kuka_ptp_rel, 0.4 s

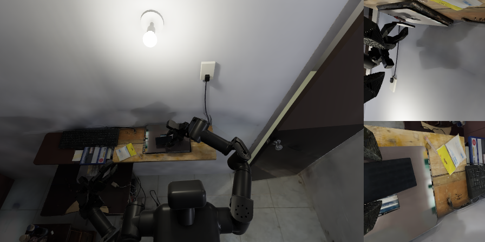R joints -80 -19 67 -87 -48 59 35, 527 114 68, 12 66 -75, 99 -17 0, 67. L joints 11 21 50 -92 -162 70 72, 332 403 160, 75 -63 18, 2 30 96, 41. Camera -91 2 1206, 56 0 -83, -3 -100 -2

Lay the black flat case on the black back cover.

R: PTP_REL {A1 1.39, A2 -0.05, A3 0.64, A4 0.18, A5 0.62, A6 -1.20, A7 -0.50}
R: GRIP(26.1)
L: GRIP(41.6)
